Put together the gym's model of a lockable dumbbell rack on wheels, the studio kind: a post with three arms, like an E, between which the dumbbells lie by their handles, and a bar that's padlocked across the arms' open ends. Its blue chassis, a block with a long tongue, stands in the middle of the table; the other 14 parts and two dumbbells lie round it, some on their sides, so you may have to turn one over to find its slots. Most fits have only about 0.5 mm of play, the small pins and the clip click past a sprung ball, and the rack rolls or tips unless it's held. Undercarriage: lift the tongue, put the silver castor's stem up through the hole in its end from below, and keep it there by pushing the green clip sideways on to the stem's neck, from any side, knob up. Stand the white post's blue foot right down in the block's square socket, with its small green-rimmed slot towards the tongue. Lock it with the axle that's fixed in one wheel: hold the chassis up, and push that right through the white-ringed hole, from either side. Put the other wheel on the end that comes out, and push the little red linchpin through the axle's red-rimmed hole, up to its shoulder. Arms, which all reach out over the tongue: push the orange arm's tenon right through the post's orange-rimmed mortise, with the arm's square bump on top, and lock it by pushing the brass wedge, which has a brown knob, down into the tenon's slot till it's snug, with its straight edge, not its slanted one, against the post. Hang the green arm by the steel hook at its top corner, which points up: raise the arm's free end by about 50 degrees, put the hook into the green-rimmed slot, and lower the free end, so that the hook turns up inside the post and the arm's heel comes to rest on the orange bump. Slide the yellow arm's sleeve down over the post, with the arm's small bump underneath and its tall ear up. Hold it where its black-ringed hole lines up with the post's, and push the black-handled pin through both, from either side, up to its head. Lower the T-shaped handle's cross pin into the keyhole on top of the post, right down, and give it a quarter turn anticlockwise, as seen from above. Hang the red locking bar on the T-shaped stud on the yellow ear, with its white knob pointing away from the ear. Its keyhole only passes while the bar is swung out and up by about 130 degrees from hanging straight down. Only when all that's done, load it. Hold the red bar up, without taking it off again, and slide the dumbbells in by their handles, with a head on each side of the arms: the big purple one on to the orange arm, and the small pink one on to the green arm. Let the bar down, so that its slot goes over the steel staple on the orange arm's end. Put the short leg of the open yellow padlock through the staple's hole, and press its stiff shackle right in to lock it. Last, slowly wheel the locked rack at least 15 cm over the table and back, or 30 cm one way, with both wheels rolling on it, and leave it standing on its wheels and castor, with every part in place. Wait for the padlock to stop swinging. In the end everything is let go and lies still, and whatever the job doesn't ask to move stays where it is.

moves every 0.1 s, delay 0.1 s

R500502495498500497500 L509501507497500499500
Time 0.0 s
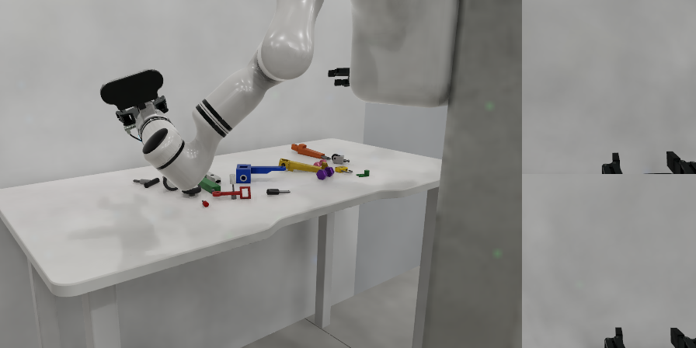C515 R555521602409509541541543581062e627503515 L439528490464488593590471531062e513504418

R501504490497500493500 L517503513494499498500
R501507485497500490500 L527507518492498496500
R502508483496500489500 L530508520491498495500
R502508482496499488500e519497485 L528507516491496495500
R503507483496499488500e522495489 L523509512490495496500
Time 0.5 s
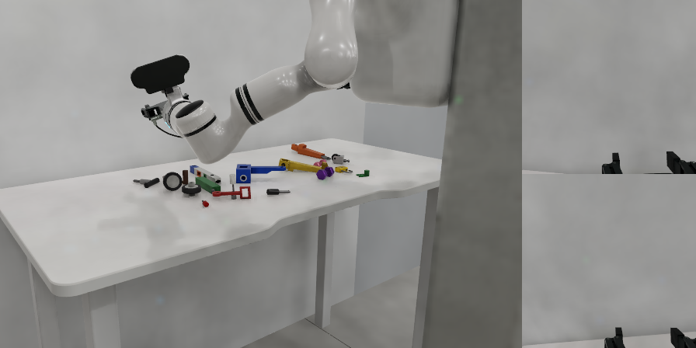C515 R555524595412526539547543577062e631503510 L452530501463503593588470536062e529505414

R504508483496500488500 L524508514490496496500
R503508483496500488500 L525507515490497496500
R502507482496499488500 L526507516490497497500
R502507482496499488500e518492501 L526507516490497497500
R502507482496499488500e518492503 L525506516490497497500e489493475
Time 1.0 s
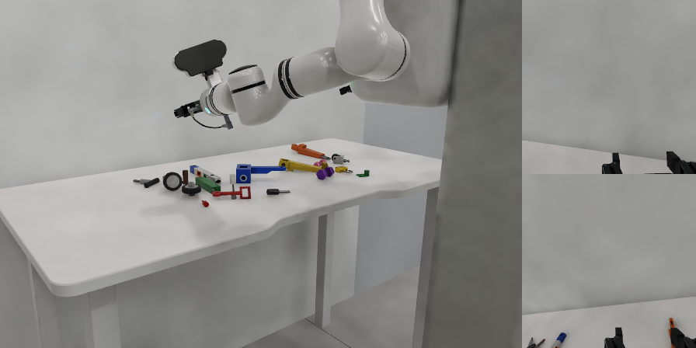C515 R556528586419547535555540573062e638501507 L467532511460521589584469545062e540502406

R503507483497499488500 L525506516489498498500e507497498
R502507482496499488500 L524503517488499502500
R502507482496498488500 L526506520488498499500e507503513
R501507479496498486500 L528505515485499497500
R501508476494499484500 L526502509481498496500
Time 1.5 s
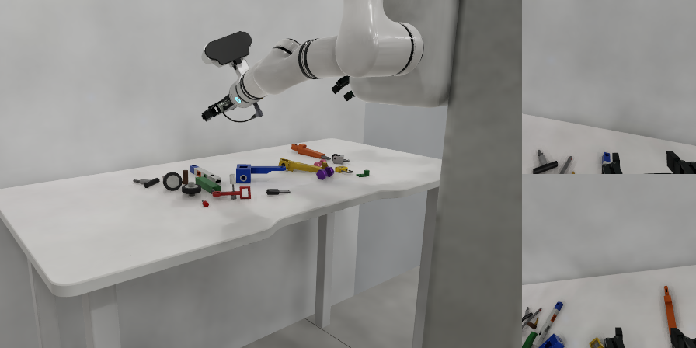C515 R558532576432567529564534569062e641498512 L481536519463538585581468549062e540502406

R501508474494498483500 L517500495479498495500e474509512
R501508475494497483500 L506499482478497495500e468509516
R501508474494497483500 L506500481481500495500
R500507474494497483500 L512503484483502492500
R500507474494497483500 L514500486484502492500e459504533
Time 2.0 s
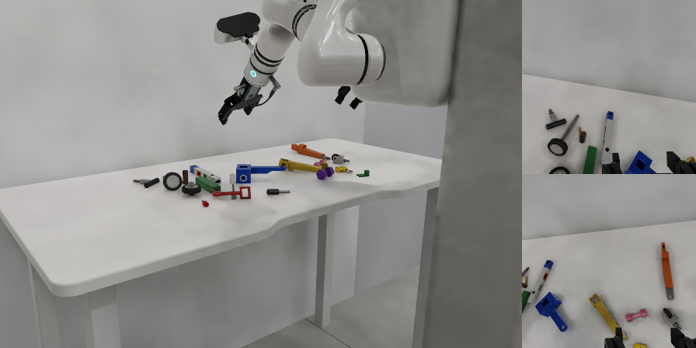C515 R559537564453586518571524566062e635496525 L487538513468567567576477560062e530505413

R500507475494498483500 L514499487484502492500e458500538
R501507475494498483500 L513500487484502492500
R500507475493498484500 L513500487485502492500
R499504485496498491500e484489518 L510499494491502495500e476493522
R499503490498498494500e494488516 L509499493491502495500e475491522
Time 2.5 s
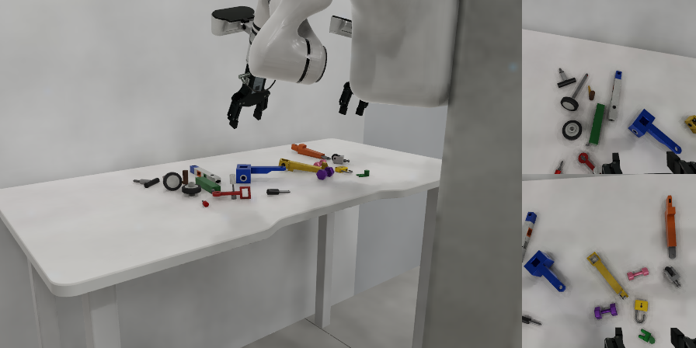C515 R560541551479598506575512565062e618493538 L494539505481587546574482565062e514505431

R502503492498499493500 L508502487487502494500
R500502493498499495500 L506500491490501496500
R499501497 L507500494493501497500
Re507490511 L507501493492501496500e480489511
Re509487513 L506501493492501496500e476487510
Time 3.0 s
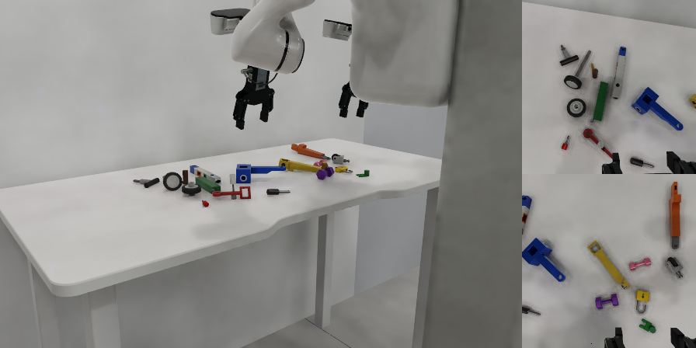C515 R560542548486599503575508566062e615489543 L498540500490595530573486567062e506501441

L501499493493502498500
L502500495495500498500
L503500496496500498500
Re507489510 L504500495495500497500e483490504
Re508487511 L504500495495500497500e479488503
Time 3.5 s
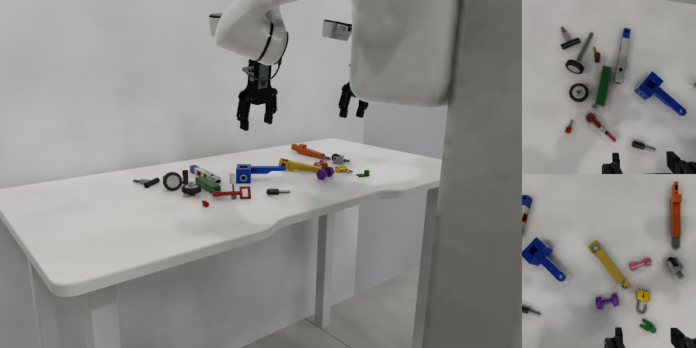C515 R560542548486599503575508566062e617487546 L501541497496598519572489568062e500497445

L499500497497501499500
hold
hold
hold
hold
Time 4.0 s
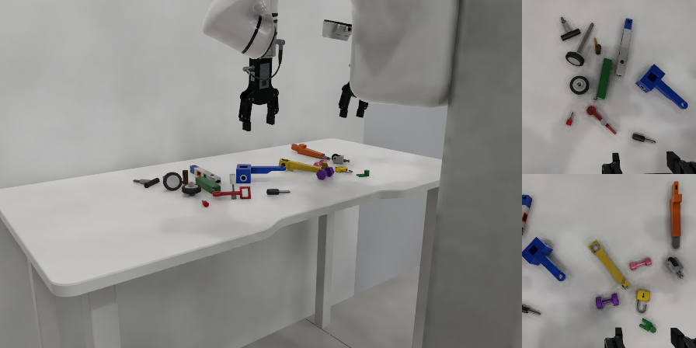C515 R560542548486599504575508566062e618484548 L500541496497599517573491568062e495494445

hold
hold
hold
hold
R500501501499504501474 L498504505501504501487
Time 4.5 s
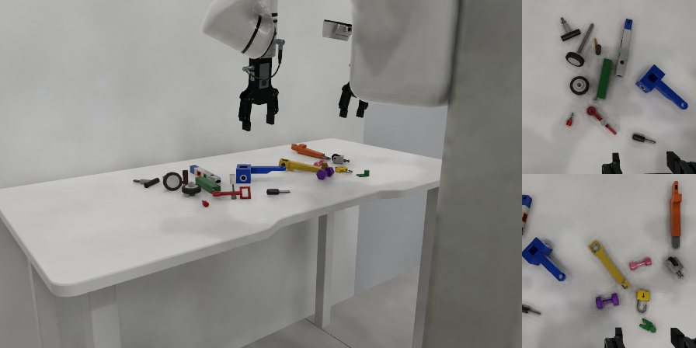C515 R560542548486599504575508566062e619484548 L500541496497599517573491568062e495494445

R500503503499508502474 L497509509503508501487
R501505506499513503483 L494517515505512502492
R501507508498517503500 L492523519507514503500e483496477
R501507508498518503500e510505494 L491524520507515504500e483495477
R501508508498518503500e509505493 L489524519507516504500
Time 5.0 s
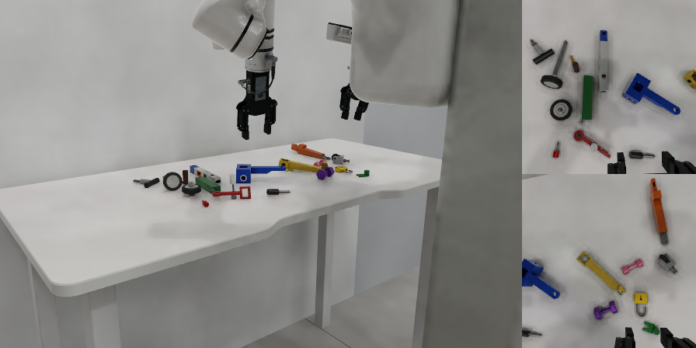C515 R560545551483598504588513545037e622487545 L498549505498596527587489547050e492494438

R502508509498518504500 L491524520507515504500
R501508509497519504500 L491524520507514505500
R501508509497518504500 L492524521508515505500
R501508509497518504500 L491524521508515505500
R502508508496519504500 L491524520507514506500
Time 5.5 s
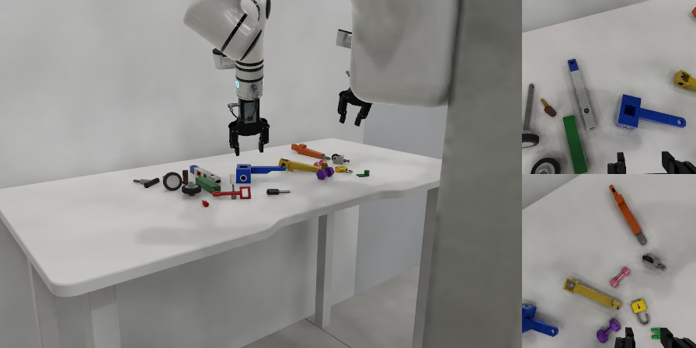C515 R560548555478597506596520517037e625490541 L494560516499592540598492520050e490494432

R501508508496518504500 L493523521508514506500
R501508508496518504500 L495518516506511505500
R501508509497518504500 L496514511504507504500
R501508509496518504500 L499507506502504502500
R501508508495518504500 L501502502
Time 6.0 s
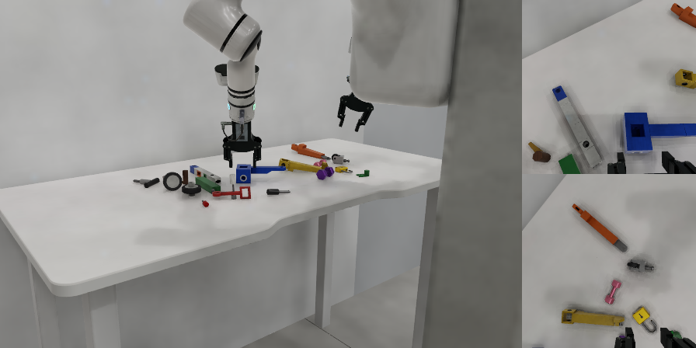C515 R561552560473596508594528480037e627494534 L491569525500587549600500500050e490494430

R502508508496518504500
R501508508496518504500
R501508508495518504500
R501508509495518504500
R502508509495518504500e496508487 Le495497500
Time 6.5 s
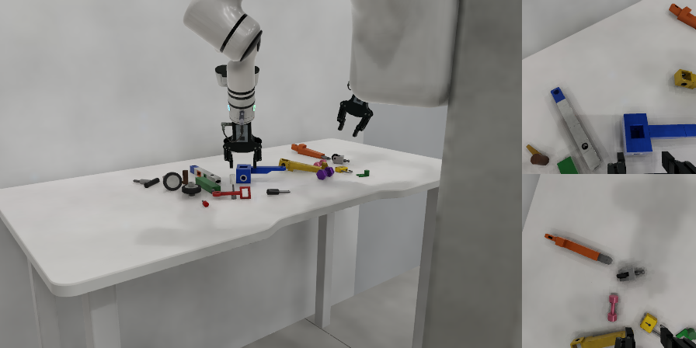C515 R561556564470595509582531452037e627497529 L491569525500587549600500500050e490494431

R502508509495518505500 Le495496500
R501508508495518505500
R502508508495517504500
R501508508494517504500
R502508509494518505500
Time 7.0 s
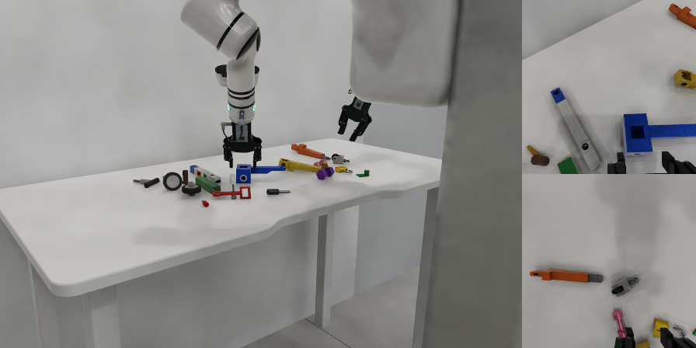C515 R561560569465593511557530424037e625500524 L491569525500587549600500499050e489494431

R502508509494517505500
R502508508494517504500e504500497
R501508508494517505500e505500499
R502508508494516505500
R503508509493517505500
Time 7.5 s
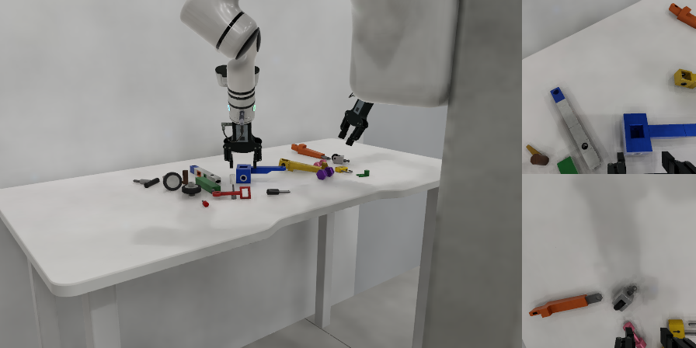C515 R562564574460591512527525407037e625501522 L491569525500587549600500499050e489493431

R501508508493517505500
R500508508493517505500
R500507508493517505500e502500500
R501507509493517505500e505499502
R502507508494514504500
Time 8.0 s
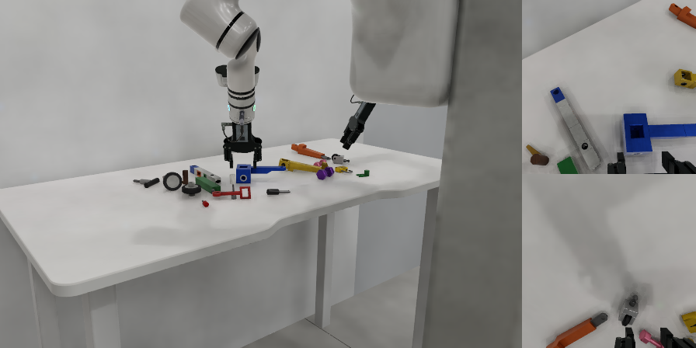C515 R562567577456589514498514401037e624502521 L491569525500587549600500499050e489493431

R502505505496509503500
R500504504497508503500
R500504505496510503500
R501505505495510503500e505498503
R500503504497506502500e507497504
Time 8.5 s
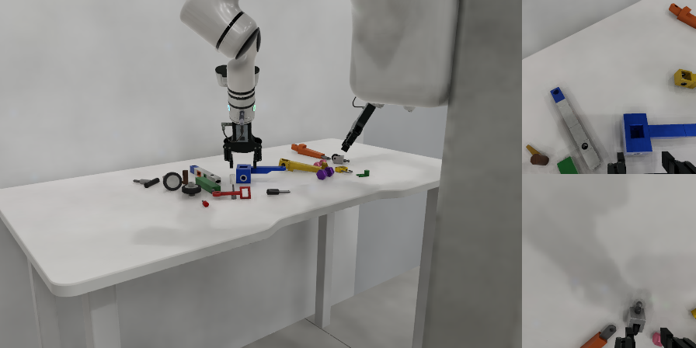C515 R562570581453587515477504403037e624502521 L491569525500587549600500499050e489493431

R502503503498505502500
R502504503497507502500
R501503502497505501500
hold
hold
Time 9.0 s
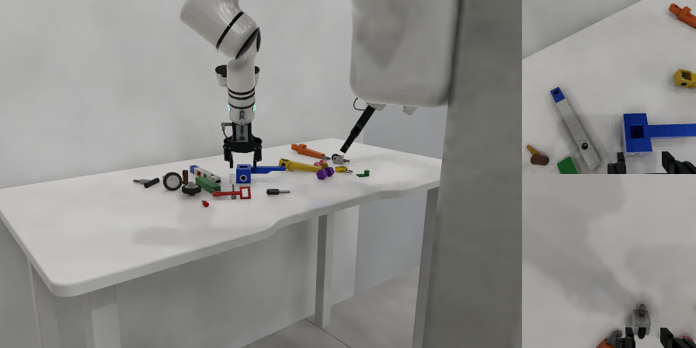C515 R562571582453587515470500405037e625501522 L491569525500587549600500499050e489493431

hold
hold
R497506501 L500507503
R494511502500500501500 L500513506
R491512501 L502513507
R494507500 L503506505
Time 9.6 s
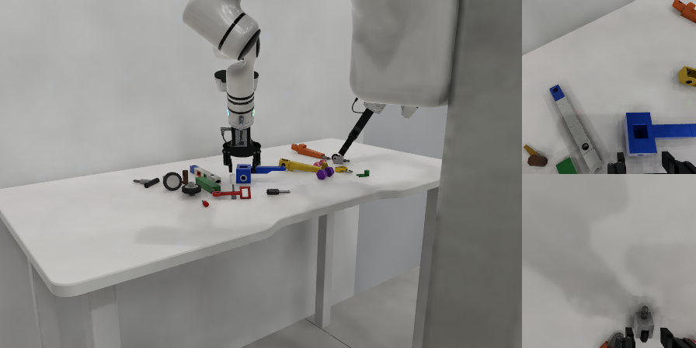C515 R561574583452587515469500405037e624501522 L490573526500587549600500500050e490494432

R495505500e504498503 L502505504
R495506501e505498504 L501506504
R496507501 L502507504
R496507501 L503506505
R496505501 L502505504e497497504
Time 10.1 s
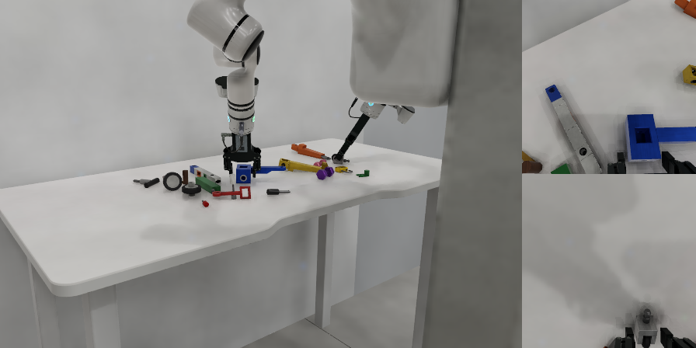C515 R559577583452587515469500405037e624500524 L490576528500587549600500500050e491494434

R496504500 L502504504e496496504
R495504500 L499503503
R496503499e504498502 L500502502
R498501499e505498502
R501500500500500500464 L502500501501501499460
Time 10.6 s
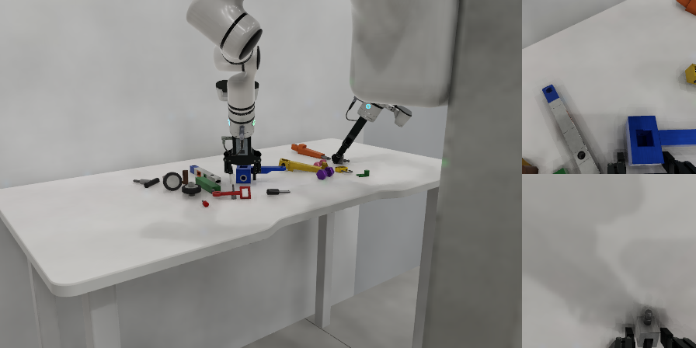C515 R558579583452586515470500405037e623500525 L491578529500587549600500500050e490493436

R501501500500501500464 L501500500500500499460
R500500499500500500476 L499500499500499500462
R500500499500500500479 L499501499500500500464
R500500499500500500479 L501500500500500499464
R500500500500500500479 L501500499500500499464
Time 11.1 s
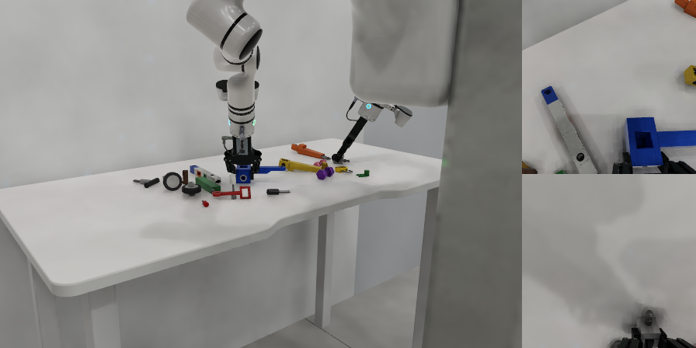C515 R558579583452586515469500405022e624500525 L491578529501587550600500500036e490494436

hold
hold
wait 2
R500497500 L500499500
R500495500 L500497500
R499486500 L500491500
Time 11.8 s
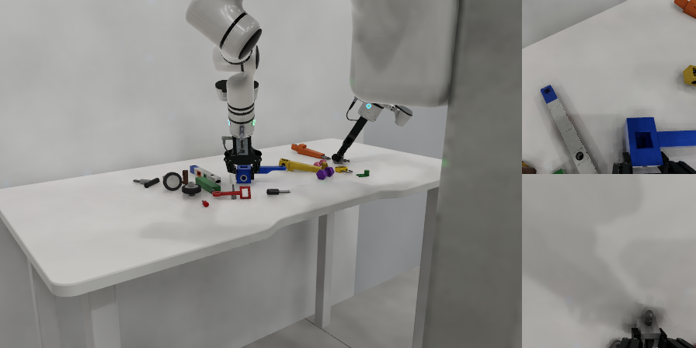C515 R558578583452586515469499405022e624500525 L491577529501587549600499499036e490493435

R500479500500502501490 L499486502
R496482498496506503490 L498479499500496500490
R495488495493510504490 L498474495500493499490
R490492491491511505490 L498472492500491499490
R489495489490512506490e500501498 L496474488499488498490
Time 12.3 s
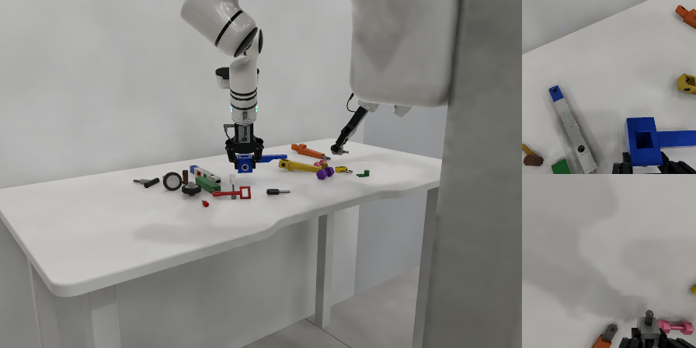C515 R556571581450586514459491409022e624500524 L492569526499588548600497507036e489493434

R488496489489513506490e501501498 L498486498500489499490
R490497490489513505490 L499498507500490499490
R489497490489513505490 L503503510500493499490
R487496490489513505490 L503501511501496499490
R487495490489513505490 L502499507
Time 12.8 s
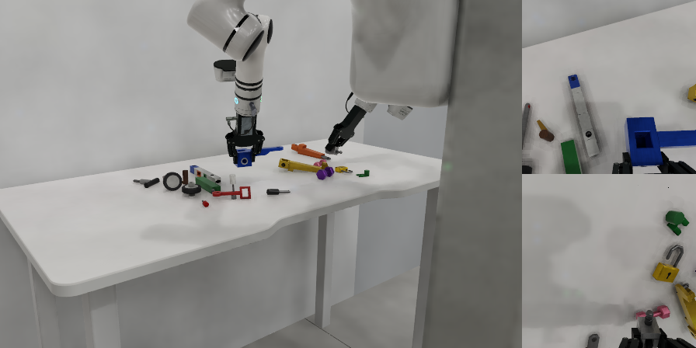C515 R550570575445583509439467428022e623501522 L492567525494589545597495524036e491494435

R488495490489512505490e501500499 L500497506e494495503
R489496490488512505490e503500500 L499496505e493494502
R491497491488512505490 L498496504
R491497490488513504490 L498497504
R489497488488512504490 L500497504
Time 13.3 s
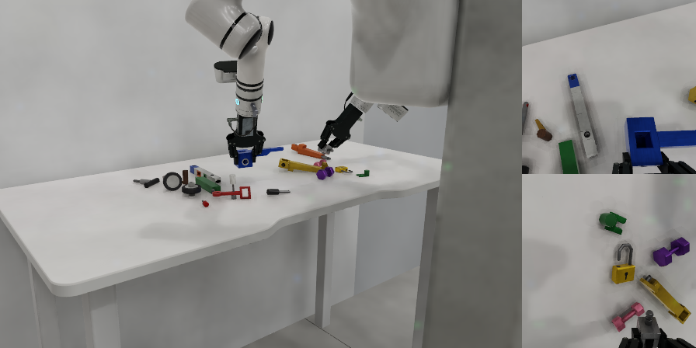C515 R545568569440580504428448454022e622502521 L492566526494589546597494525036e490493436

R489497489488512504490e502500499 L500497503
R489496490487512504490e504499501 L500498502
R491497490487511503490 Le494495502
R490498490487512503490 Le494495502
R488497489487512504490
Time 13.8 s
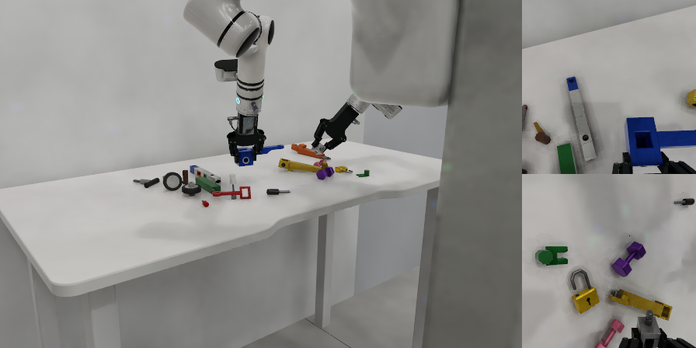C515 R539567564436576500424436485022e621502520 L492566527494588547597494525036e489493436

R488497489487511504490e503500500
R489499490486511503490e505499502
R492502491486511502490
R490503490486512502490
R488503489486512503490
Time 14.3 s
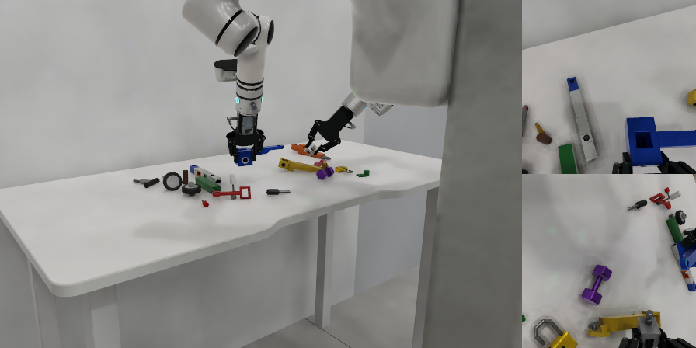C515 R535567559432573495427433515022e620503519 L492566527494588546597494525036e488492436

R488504490486511503490e502500501
R489504491486511503490e505498504
R492505491486510502490
R492505490485511501490 Le496496502
R489503490485511502490 Le495496502
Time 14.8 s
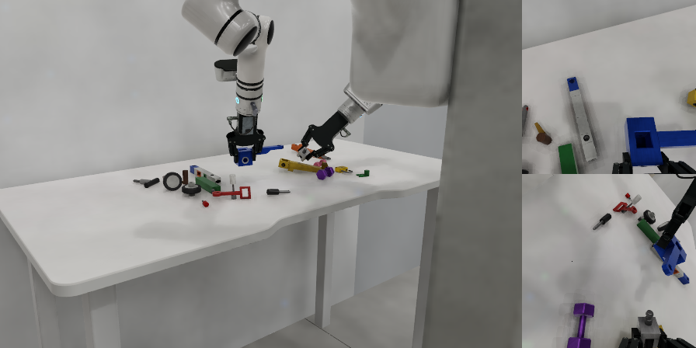C515 R530570553428569491436439546022e619503518 L492566527494588546597494525036e488492436

R488503490485511502490e500499502
R488503491485511501490e502498505
R490504491486509501490
R490504491485509501490
R489503490484510501490
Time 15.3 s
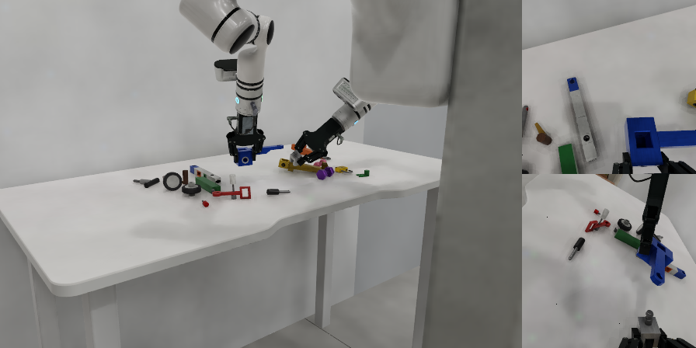C515 R524572547425564486448454572022e617503519 L492566527494588546597494524036e487491436

R488503491484510501490
R488503491484510501490e498499505
R489503491485510501490e500498506
R491505491485509500490
R491505491485508500490
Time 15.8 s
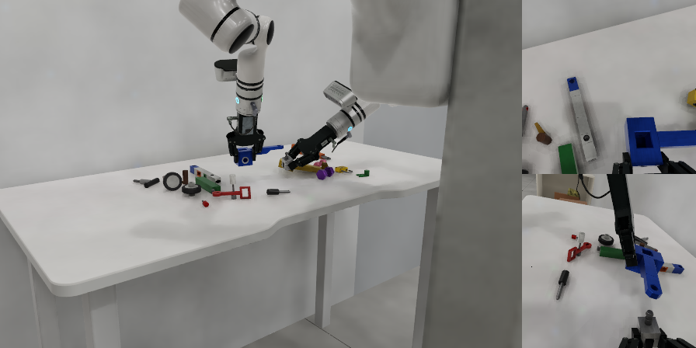C515 R519574541421559482465481592022e614503519 L492566527494588546597494525036e487491436

R490502492487507500490
R492501494490506500490
R494502497493504500490
R495504498494503500490e499497509
R496504498495503501490e499497509
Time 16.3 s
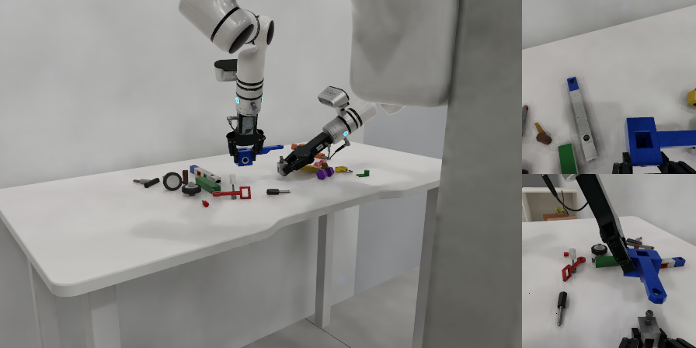C515 R515576538419555479473498596022e611503520 L492566527494588546597494525036e487491436

R499506500
R500506501
R499502502
hold
hold
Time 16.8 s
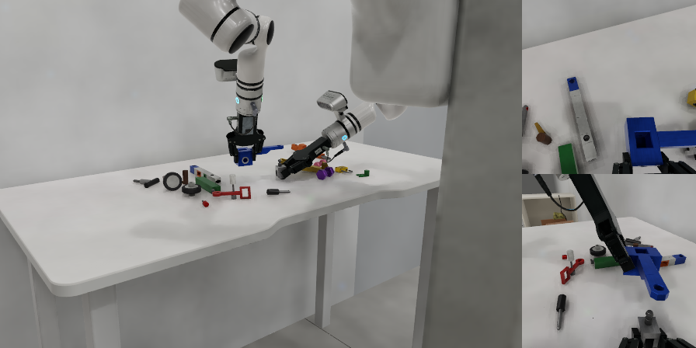C515 R515578538419554478474500597022e610502522 L492566527494588546597494525036e487491436

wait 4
L500505499
L500509498
L501509496
L501508498
L501508499
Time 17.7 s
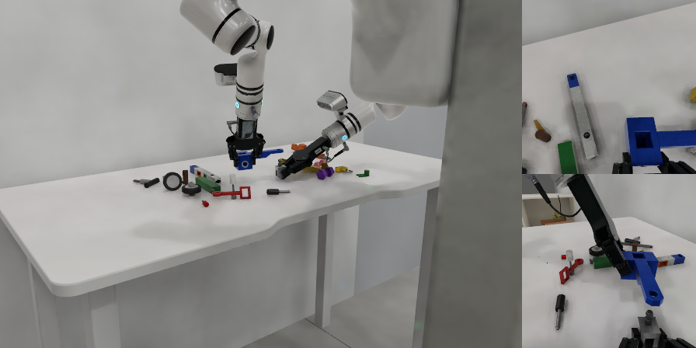C515 R515578538419554479474500597022e610502522 L492568526493588546597494525036e488492435

L501506499
L502506499
L501507500
L501505499
L501502500
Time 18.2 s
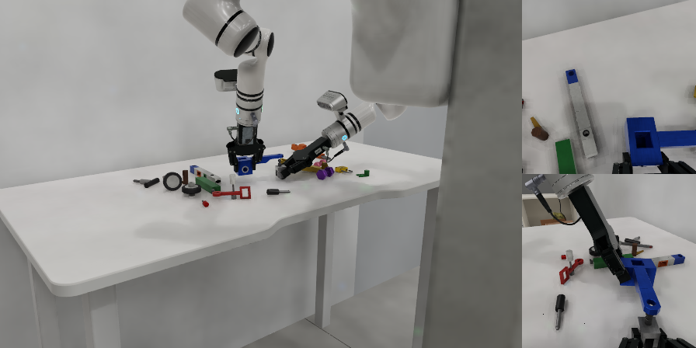C515 R515578538419554479474500597022e610502522 L492572526493588546597494525036e489493435

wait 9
L500501500
L500502501
L501503500
L501503500
L501503500
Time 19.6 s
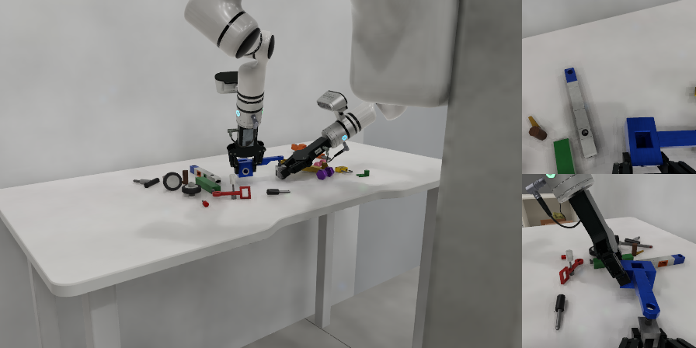C515 R515578538419554479474500597022e610502522 L492573526493588546597494525036e489493435

L500504500
L500503501
Le496497502
Le496497501
hold
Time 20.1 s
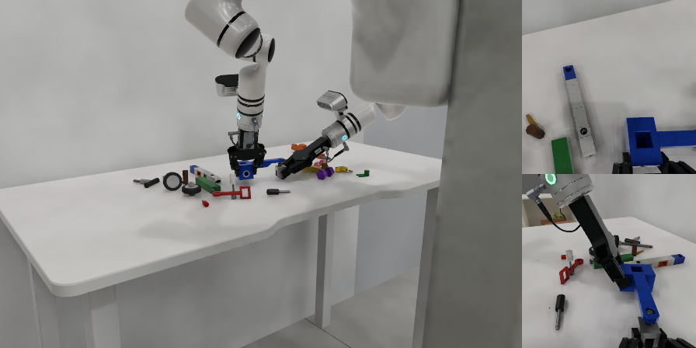C515 R515578538419554479474499597022e610502522 L492574526494588546597494525036e489493436

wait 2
L500501500
L501504500501500498490
L501506500
L501507500
L501507500
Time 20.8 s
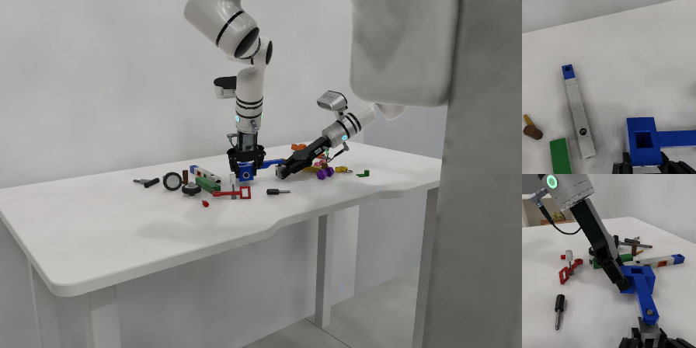C515 R515578538419554479475499597022e610502522 L492576526495588547597492524036e489493435

L501507500
L501505499
L501502499
L501502498
L501502498
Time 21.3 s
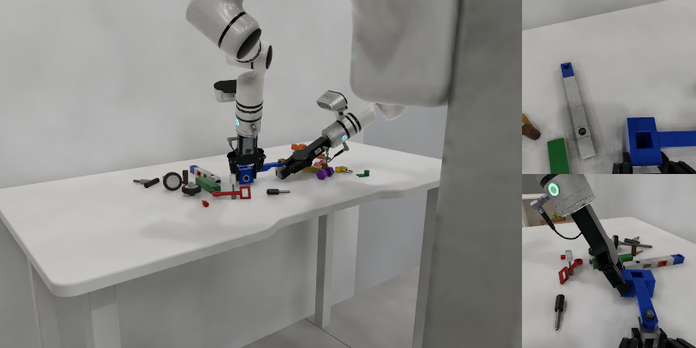C515 R515578538419554479475499597022e610502522 L492577527495588548597492524036e490493436

L501502498
L501502498
L501502498
L501502498
L501501499
L501501499
L501501499
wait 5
L501501500
L500502500
hold
hold
L500500500
hold
hold
hold
L500500500500500501490
R499501501 L500500500500500502490
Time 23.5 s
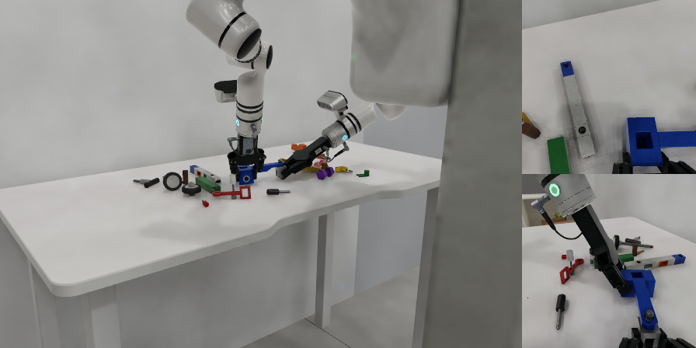C515 R515578538419554479474500597022e610502523 L492577526495588547597493524036e490493436

R500502501 L500501500499500503490
R500502501 L501501500499500503490
R500502501
R501502501 Le497498502
R501502501 L502501500e497497502
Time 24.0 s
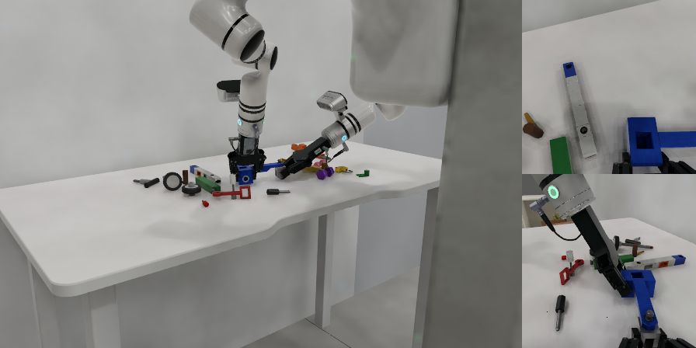C515 R514578538419554478474500597022e610502523 L492577526491588546597496526036e491494436

R501502501 L502501500
R501502501 L502501500
R501502501 L502501500
R501502501 L502501500
R501502501 L502501500
R501502501 L502501500
R501502501 L502501500
R501502501 L502501500
R501502501 L502501500
R501502501 L502501500
R501501501 L502501500
R501500500 L502501500
R500500500500500500514 L502501500
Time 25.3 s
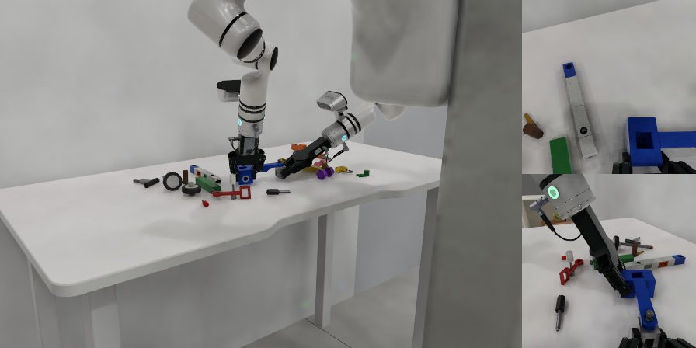C515 R515578538419554479474500597022e610502523 L492577527491588546597496525036e490493437

R500500500500500500514 L502501500
R500500500500500500512 L502500500
R499497500
R499497499
R499498499
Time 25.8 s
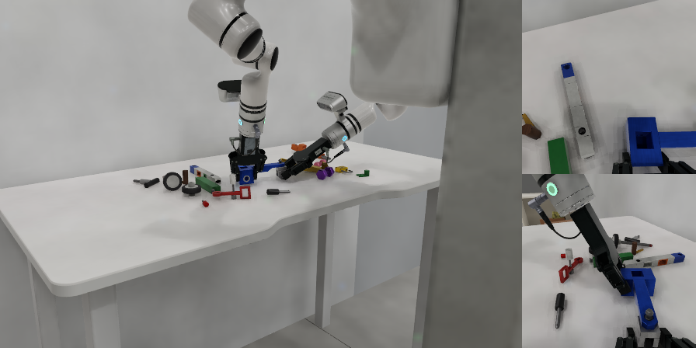C515 R515578538419554479475499597034e610502522 L492577527492588547597496525036e490493437

hold
hold
R499498500
R504495502
R509493503
